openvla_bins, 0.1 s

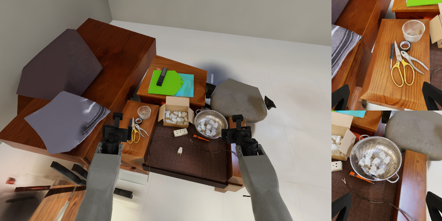R 346 101 851, 8 -24 97, 99 -10 -11, 89. L -238 90 843, -10 -24 96, 98 12 14, 89. Base. Camera 1080, 1 -60 -80

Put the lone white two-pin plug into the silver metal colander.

128 128 128 128 128 128 252 128 128 128 128 128 128 254 132 128 129
